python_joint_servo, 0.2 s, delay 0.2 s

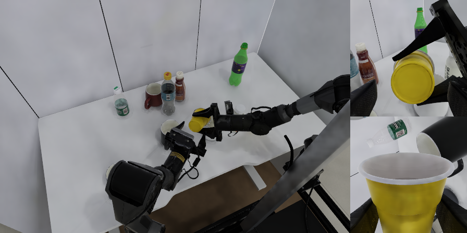R joints 52 91 -32 0 -33 111, 264 9 184, 60 72 -35, -50 -1 -87, 59. L joints -49 86 -14 1 -61 7, 235 45 195, 65 -74 -14, -76 -65 -10, 76. Camera -176 293 921, 54 -24 -81, -40 -92 0
right.servo_j([0.905, 1.587, -0.563, 0.004, -0.576, 1.943])
right.gripper.move(0.059)
left.servo_j([-0.850, 1.505, -0.239, 0.015, -1.059, 0.123])
left.gripper.move(0.076)

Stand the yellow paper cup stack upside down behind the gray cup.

right.gripper.move(0.057)
left.servo_j([-0.849, 1.534, -0.281, 0.022, -1.063, 0.105])
